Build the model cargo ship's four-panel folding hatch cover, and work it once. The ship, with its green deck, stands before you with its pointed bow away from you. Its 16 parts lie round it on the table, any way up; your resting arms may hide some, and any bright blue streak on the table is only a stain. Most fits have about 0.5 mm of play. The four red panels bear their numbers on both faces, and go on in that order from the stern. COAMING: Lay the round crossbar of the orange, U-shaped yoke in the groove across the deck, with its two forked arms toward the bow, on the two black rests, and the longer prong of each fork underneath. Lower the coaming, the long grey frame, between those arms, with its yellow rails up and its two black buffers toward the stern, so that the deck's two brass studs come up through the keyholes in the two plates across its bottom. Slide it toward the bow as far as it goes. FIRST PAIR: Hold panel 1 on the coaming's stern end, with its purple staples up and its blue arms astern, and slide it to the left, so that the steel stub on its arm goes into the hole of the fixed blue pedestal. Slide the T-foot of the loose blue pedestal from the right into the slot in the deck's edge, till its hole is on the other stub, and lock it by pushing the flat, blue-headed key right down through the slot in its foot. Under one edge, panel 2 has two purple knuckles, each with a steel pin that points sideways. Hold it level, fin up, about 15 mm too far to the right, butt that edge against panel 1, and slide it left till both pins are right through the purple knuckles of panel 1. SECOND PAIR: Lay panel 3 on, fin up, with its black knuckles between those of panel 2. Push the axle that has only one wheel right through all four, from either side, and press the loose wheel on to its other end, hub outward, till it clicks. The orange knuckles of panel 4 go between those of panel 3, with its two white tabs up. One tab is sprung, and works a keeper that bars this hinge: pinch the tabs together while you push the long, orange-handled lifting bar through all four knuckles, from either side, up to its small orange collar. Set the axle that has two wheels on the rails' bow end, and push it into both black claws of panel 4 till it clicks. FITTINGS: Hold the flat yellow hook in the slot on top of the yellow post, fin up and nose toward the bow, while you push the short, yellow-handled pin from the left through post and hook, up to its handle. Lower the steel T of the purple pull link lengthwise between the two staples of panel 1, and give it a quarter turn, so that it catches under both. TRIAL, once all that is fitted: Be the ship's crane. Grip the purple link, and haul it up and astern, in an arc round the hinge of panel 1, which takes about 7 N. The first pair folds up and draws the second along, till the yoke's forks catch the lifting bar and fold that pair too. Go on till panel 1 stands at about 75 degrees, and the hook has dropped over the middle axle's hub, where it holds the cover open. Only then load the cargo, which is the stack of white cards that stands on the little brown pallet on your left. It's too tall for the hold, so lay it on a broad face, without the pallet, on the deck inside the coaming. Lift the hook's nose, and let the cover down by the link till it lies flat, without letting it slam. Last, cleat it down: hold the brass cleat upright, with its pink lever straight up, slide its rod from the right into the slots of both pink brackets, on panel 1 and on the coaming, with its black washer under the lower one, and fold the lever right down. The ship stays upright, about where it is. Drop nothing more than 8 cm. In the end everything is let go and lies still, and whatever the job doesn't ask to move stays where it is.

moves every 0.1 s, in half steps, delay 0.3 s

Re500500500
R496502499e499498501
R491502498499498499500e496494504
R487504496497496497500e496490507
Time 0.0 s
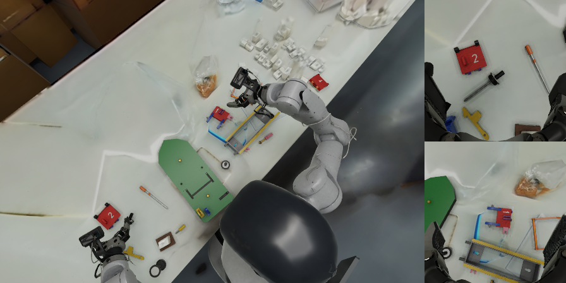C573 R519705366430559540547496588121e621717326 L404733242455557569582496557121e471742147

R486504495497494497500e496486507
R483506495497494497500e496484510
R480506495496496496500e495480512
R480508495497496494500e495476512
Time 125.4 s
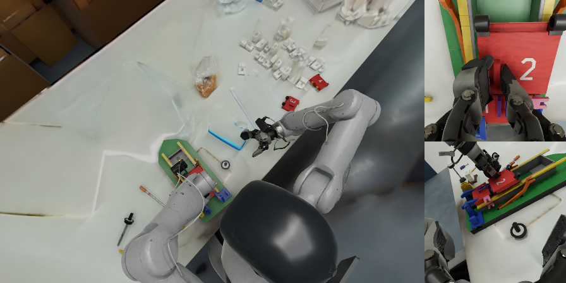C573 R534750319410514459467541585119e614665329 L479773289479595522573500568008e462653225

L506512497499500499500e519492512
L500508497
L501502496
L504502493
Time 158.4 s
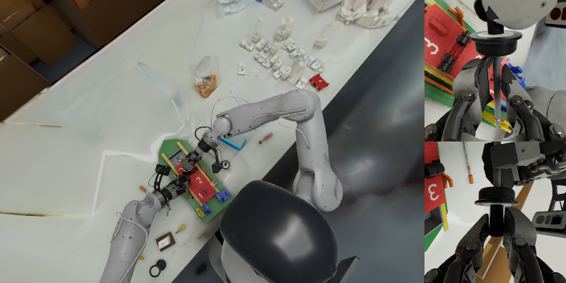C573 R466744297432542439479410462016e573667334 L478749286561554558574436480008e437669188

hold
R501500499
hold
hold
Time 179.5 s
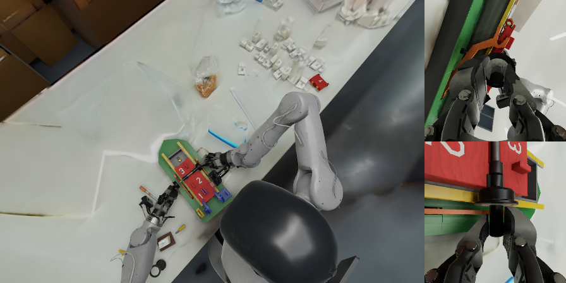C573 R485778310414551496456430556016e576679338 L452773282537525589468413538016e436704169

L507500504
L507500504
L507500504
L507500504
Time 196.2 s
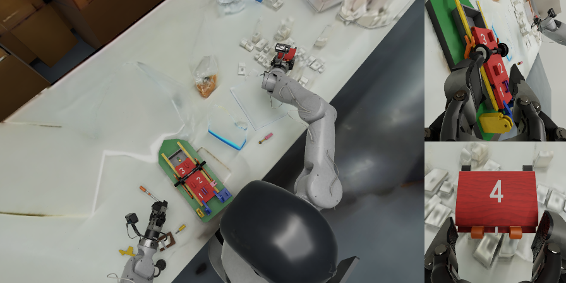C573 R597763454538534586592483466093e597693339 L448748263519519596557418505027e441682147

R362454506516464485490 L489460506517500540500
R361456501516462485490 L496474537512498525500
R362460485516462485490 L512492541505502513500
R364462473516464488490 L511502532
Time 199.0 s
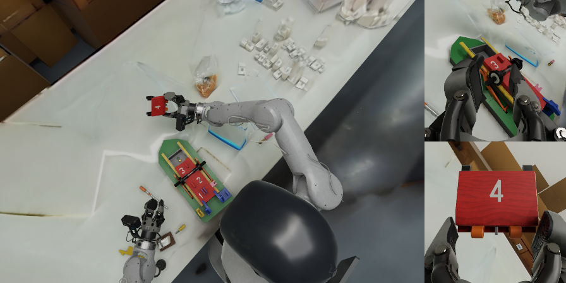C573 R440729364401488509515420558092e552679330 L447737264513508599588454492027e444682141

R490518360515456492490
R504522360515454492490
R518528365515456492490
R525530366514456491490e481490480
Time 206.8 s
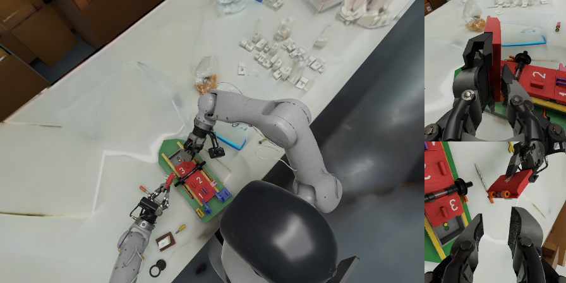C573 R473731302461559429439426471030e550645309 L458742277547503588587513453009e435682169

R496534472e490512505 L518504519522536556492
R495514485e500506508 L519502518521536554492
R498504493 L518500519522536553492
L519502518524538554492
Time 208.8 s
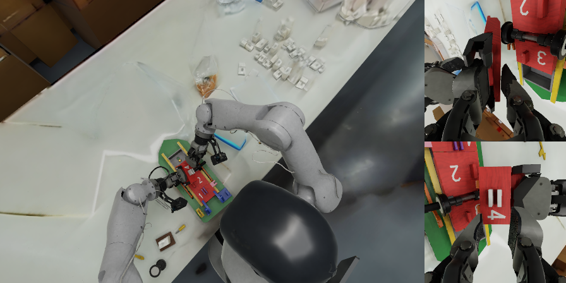C573 R476744298469568434436434461030e547647307 L470751287565565538442576470009e443660200

R498506493499498501500
R498508490
R498510490
R495508490
R498508490
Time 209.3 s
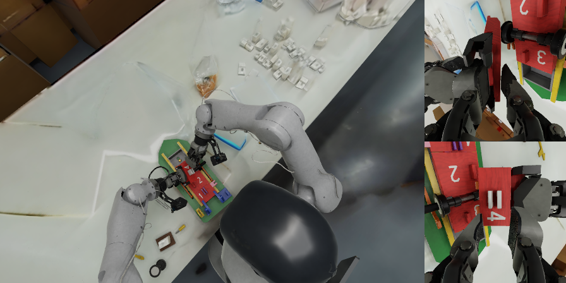C573 R475744298469568434437433461030e547647308 L469751287565566538442575470009e443659200

R498508490
R497508489
R495508487
R497508489
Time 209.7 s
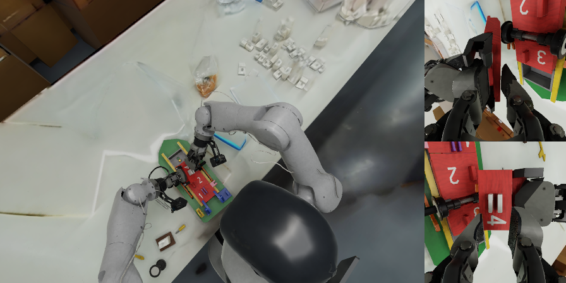C573 R475746296469568433437433461030e546648308 L469751287565566538442575470009e443659200

R497506492
R497506492
R495506490
R497506489
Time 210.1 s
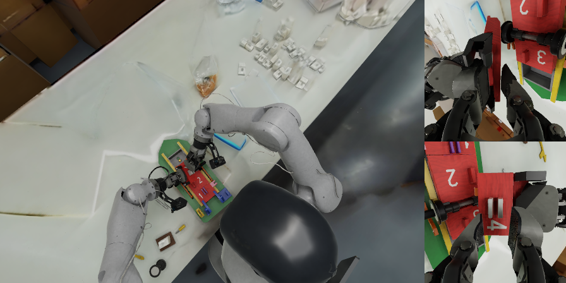C573 R474748295469568433437433461030e545648307 L469751287565566538442575470009e443659200

R498508487
R498506490
R497506492
R497506492
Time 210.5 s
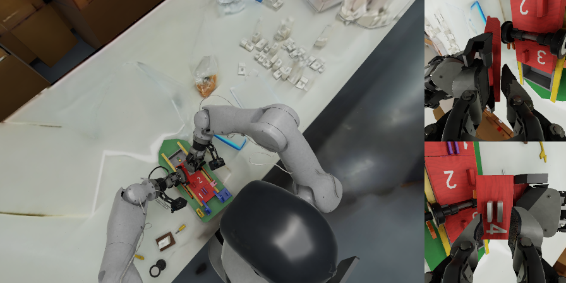C573 R474749294469568433437433461030e544649307 L469751287565566538442575470009e443659200

R495508490
R495508487
R498506490
R500502494
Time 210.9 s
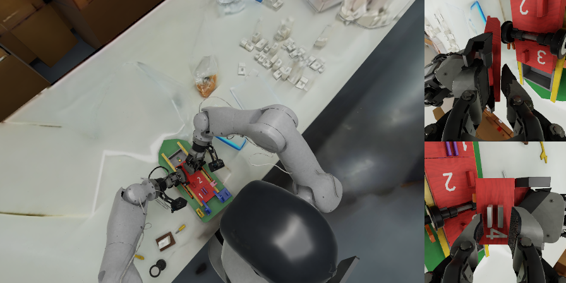C573 R473750292469568433437433461030e543650307 L469751287565566538442575470009e443659200

hold
hold
hold
R500500497499500501469
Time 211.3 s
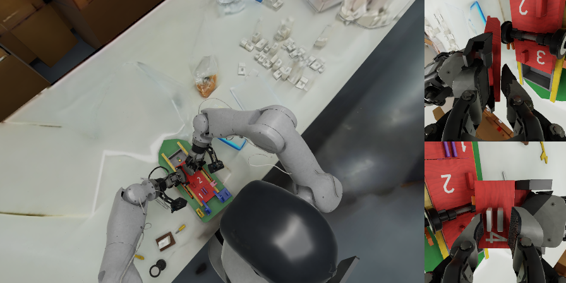C573 R473751291469568433437433461030e543650306 L469751287565566538442575470009e443659200

R500500497499500501469
R500500500500500500482
R501502501500500500489
R501502501500500500489
R501502501500500500489
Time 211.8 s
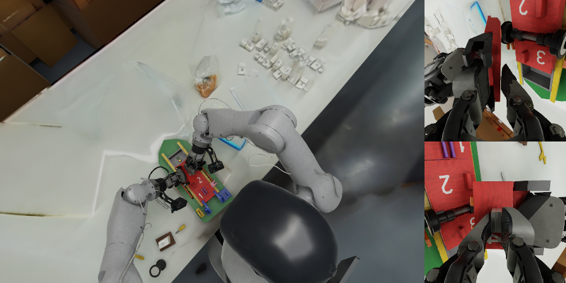C573 R473751291468567433437432461011e543650306 L469751287565566538442575470009e443659200

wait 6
L500498500500500500514
L500498500500500500513
L500500500500500500510
R499496499 L499504499
R499496499 L488492492
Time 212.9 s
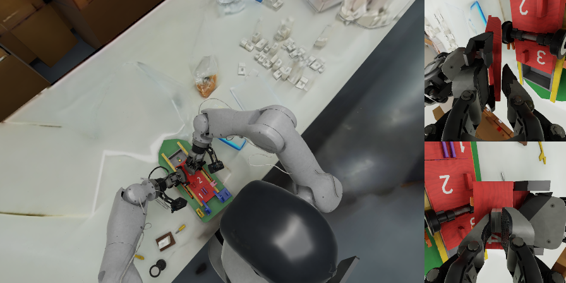C573 R473751291469567433438432461011e543650307 L469751287565565538442576470014e443659200

R499496499 L478482485
R499496499 L466474477
R499496499 L462470473
L468474479
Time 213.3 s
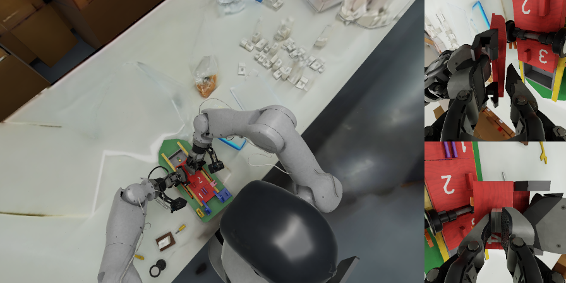C573 R473752291469567433437432461011e543650307 L469749287566565538442576470020e443659199

L474482484
L485494489
L491500495
L497504494
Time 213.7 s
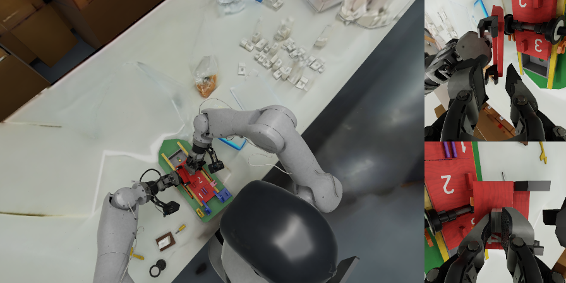C573 R473751291469567433437432461011e543650307 L463743283565565539442576471020e443656194

L497506494
L497506494
L497506494
L497506494
L497506494
L498504496
L500502497
hold
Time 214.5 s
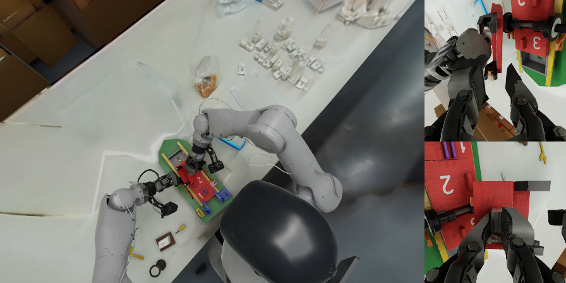C573 R473751291469567433437432461011e543650307 L462742283565565539442576470020e443656193

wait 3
R495504506500508494490 L486514498496496507518
R489508512498518490490 L471528496492492512518
R480514522495532482490 L446550494485484522512
R474520531493544475490 L426568492480478531500
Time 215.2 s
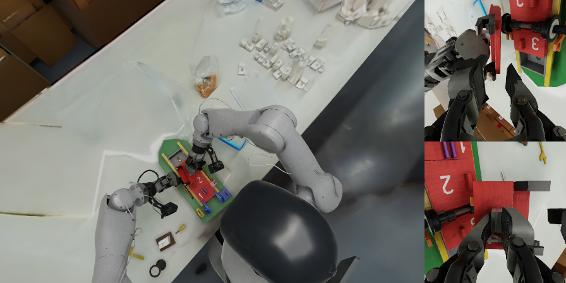C573 R473751291468567433436433462011e543650307 L461743282564566538441575469023e443656193

R471522538493550472490 L413578491478474536500
R469524540491552468490 L407586489476472538500
R469526540491554468490 L406588487475472539500
R469526540493554469490 L407590486473474538500
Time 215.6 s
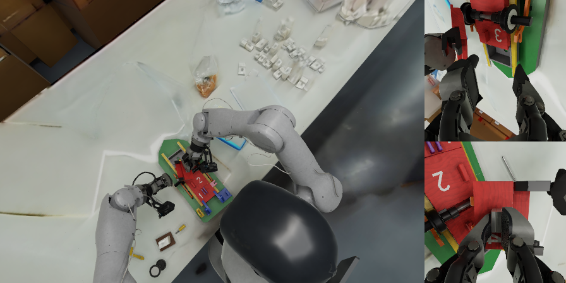C573 R468754296461570439420442484011e542651307 L449754280546581537435559453038e444655197

R471524538493554466490 L412586487475476537500
R469524540493554466490 L414584487476474535500
R469524540493552469490 L430570490481478529500
R471526538493552469490 L443560494484484523500
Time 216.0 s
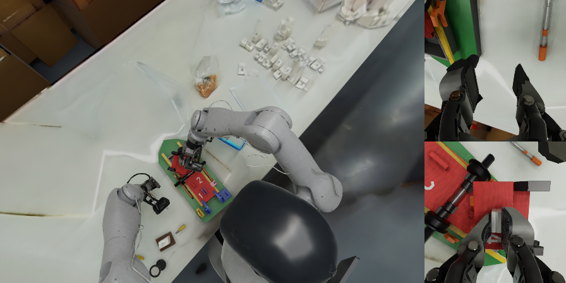C573 R463759305456576451410463523011e540653307 L428771277514595527434529431038e447657207

R472526537493550469490 L462542497488488516500
R472526534494548471490 L476530500492492512500
R480538528496534478490e485536508 L489514501497496506500
R487550518498522485490e491542522 L499506501
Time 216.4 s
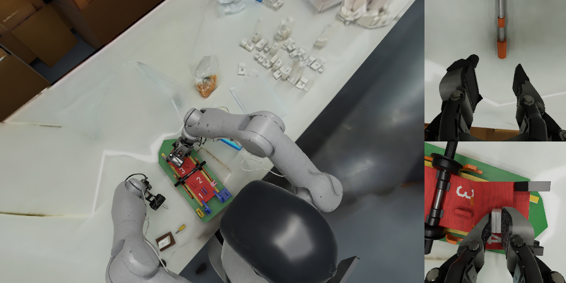C573 R457763313457583463421486560011e536657305 L414784274492599514442507419038e449664217

R495546506495512493490
R499538501
R501522501
R501508501
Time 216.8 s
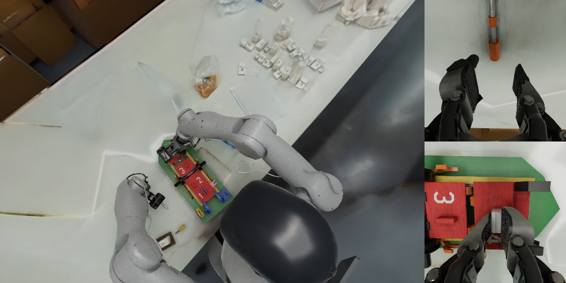C573 R454771318462587470436499577011e532664305 L412786274488599511444502417038e450667219

R502502504
R502502504e506500508
R502502504
hold
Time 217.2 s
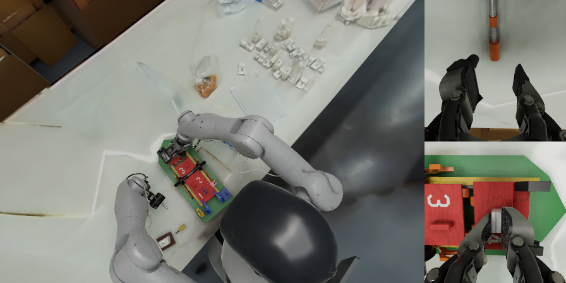C573 R454774318462587469437500577011e532667306 L412786274488599511444503417038e450667219

hold
hold
hold
hold
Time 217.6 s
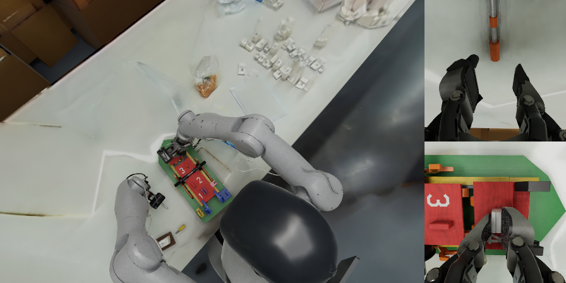C573 R454774318462587470437499577011e532667307 L412786274488599511444503417038e450668220

hold
L497516503
L496532507
L496542507
L493542505
L493536502
L496530502
L496516502
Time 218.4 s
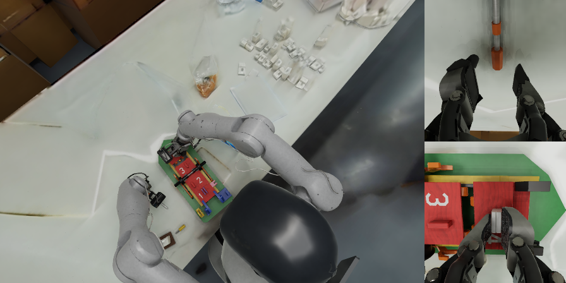C573 R454774318462587470437499577011e532667307 L411793275488599512444503417038e450673222

L497506500
hold
hold
L499500499499500499462
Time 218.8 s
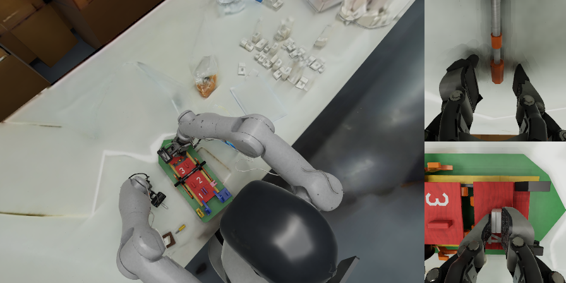C573 R454774318462587470437499577011e532667307 L411797276488599512444503417038e450677223

L501500499499500499462
L500500500500500500475
L500500500500500500487
L500500500500500500487
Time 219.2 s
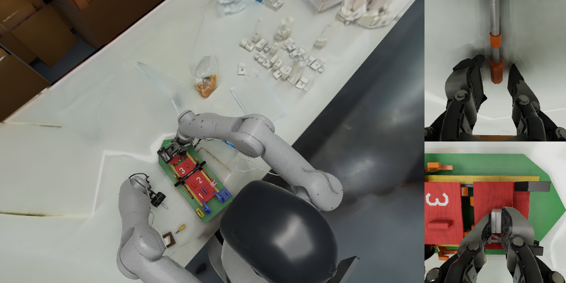C573 R454774318462587470437499577011e532667307 L411797276488599511444503417019e450677223

L500500500500500500487
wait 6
L500484500
L500468500
L504456487500490500490
L509452473500482500490
L526470448500464500490
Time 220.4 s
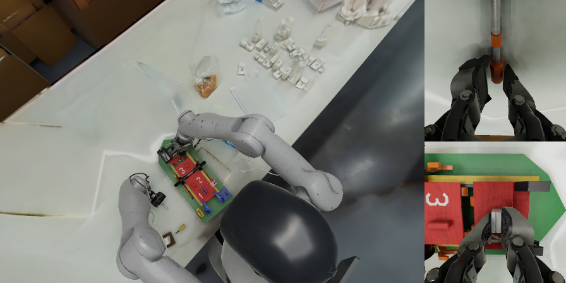C573 R454774318462587470437499577011e532667307 L411795276488599511444503417013e450676222

L538488429501446501490
L551502414501440499490
L551500414501442499490
L545504424500450497490
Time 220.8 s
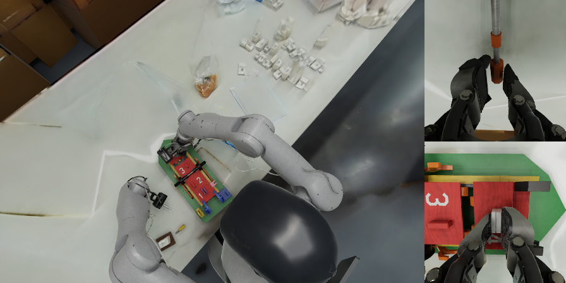C573 R454774318462587470437499577011e532667307 L414789268485599508463502407013e449667217

L538506437500456497490
L521522465501474499490
L511538488501492499490
L504536496
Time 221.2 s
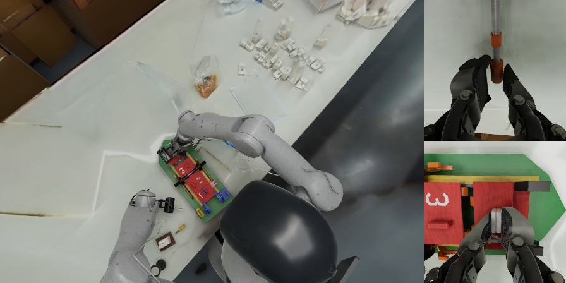C573 R454774318462587470437499577011e532667307 L424790251483599502503502400013e445664209

L503524497
L500510500
hold
hold
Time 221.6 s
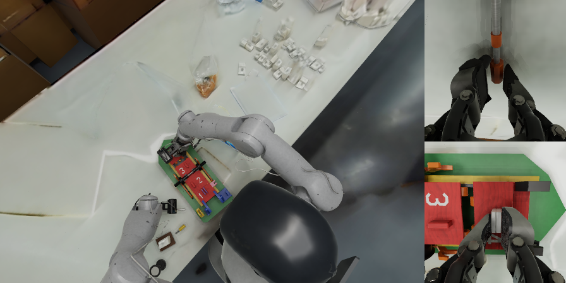C573 R454774318462587470437499577011e532667307 L427796248484599501510503401013e443667208

hold
L499500501499500501526
L499500501499500501526
L500500500500500500520
L501500499501500499505
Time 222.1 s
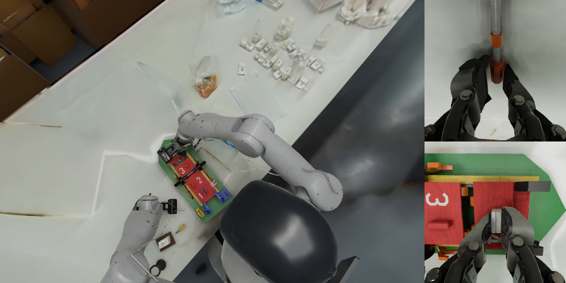C573 R454774318462587470437499577011e532667307 L427797248484599501510503401015e443667208

hold
hold
hold
hold
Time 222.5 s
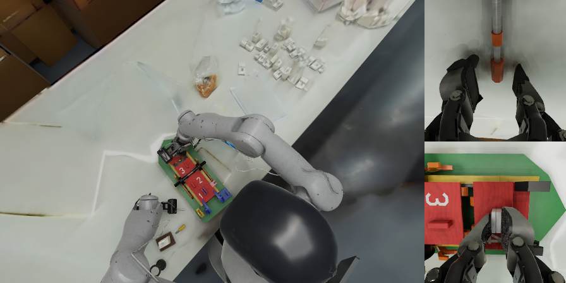C573 R454774318462587470437499577011e532667307 L427797248483599501510503401037e443667208

hold
L504482501
L507464501
L506456503504490501500
L504456504509480502500
L502472504519462503500
L496488504527446503500
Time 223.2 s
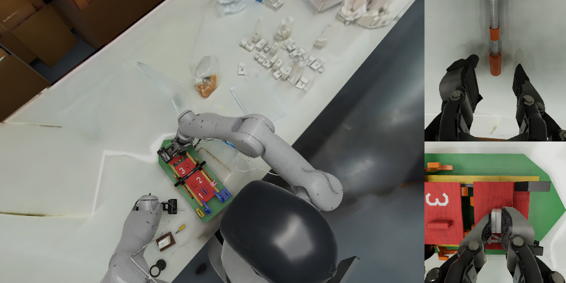C573 R454774318462587470437499577011e532667307 L428793248484599501512503401038e443664206

L496498496527440503500
L497500497526438505500
L500502497521436503500
L498502496520436502500
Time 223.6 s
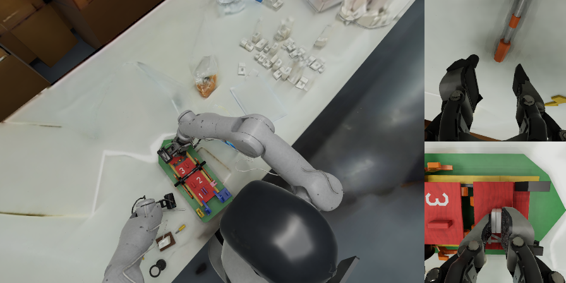C573 R454774318462587470437499577011e532667307 L427788250479597510541519411038e442662200

L499502499517436502500
L500502497513434501500
L499502499510434501500
L497502500508434500500
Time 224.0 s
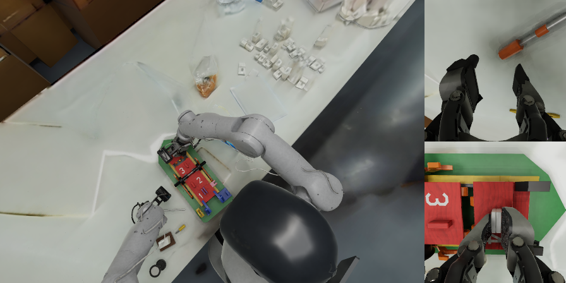C573 R454774318462587470437499577011e532667307 L426788251469594514576533444038e440665196

L499502499507434498500
L499500501506432497500
L499500501504432493500
L497502503504434490500
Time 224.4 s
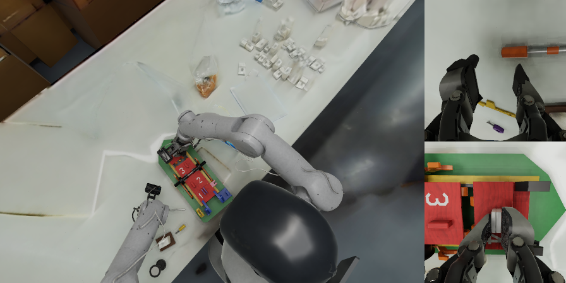C573 R454774318462587470437499577011e532667307 L425788252463593504592537489038e438669196

L497502503502434489500
L497502503501434487500
L497500503502434483500
L497500503502434480500
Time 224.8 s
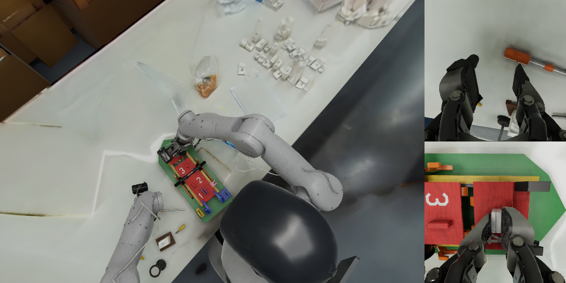C573 R454774318462587470437499577011e532667307 L423788253469595489587532536038e438675198

L496500502502434477500
L496502502502436474500
L496502502503436473500
L496502502504436471500
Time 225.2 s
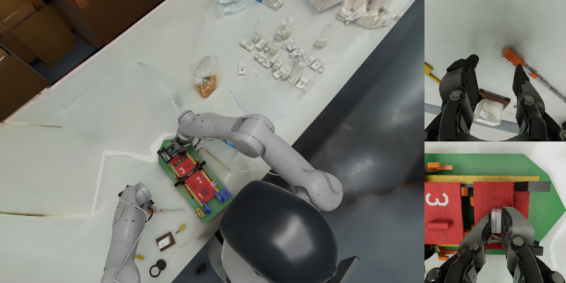C573 R454774318462587470437499577011e532667307 L422787253490597480564522574038e437680199

L496502502506440467500
L494502500507442466500
L494502500507450471500e500522497
L494502500506458476500e500516500
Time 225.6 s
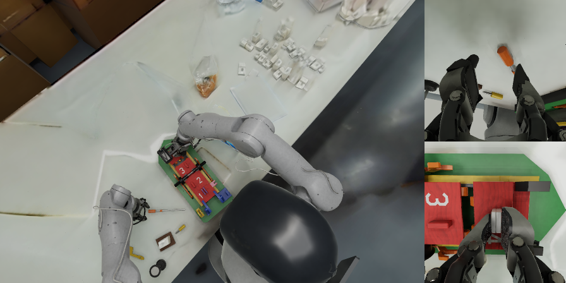C573 R454774318462587470437499577011e532667307 L420787254519597483528511595038e436686198

L493502496502472483500
L497502497502482489500
L501502501503492494500
hold
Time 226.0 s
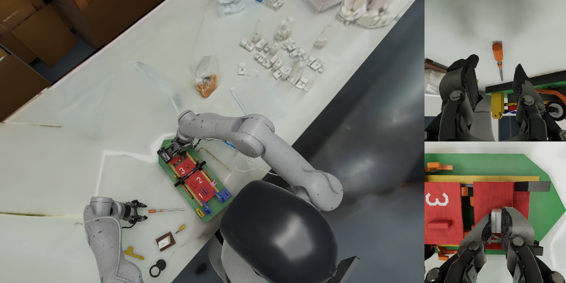C573 R454774318462587470437499577011e532667307 L419787254541591498496504600038e436691197

hold
hold
hold
hold
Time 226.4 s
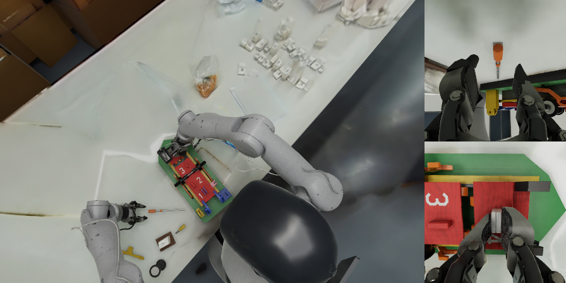C573 R454774318462587470437499577011e532667307 L418787253544590501491503600038e436693196

hold
L510514501499500499492
L517530502499500499492
L523540502500502500495
L521538500
L520532499
L516526501e505502513
L510514501e503496514
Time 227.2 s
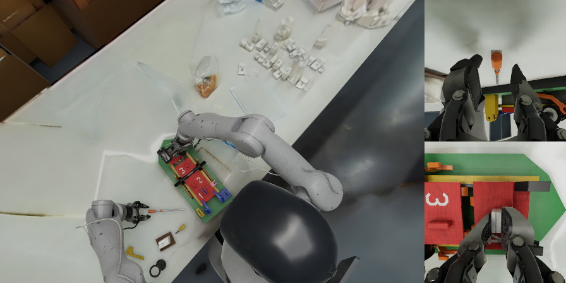C573 R454774318462587470437499577011e532667307 L422793254544590501491503600031e437695197

L501506496
L497502497
hold
L499502499499500501469
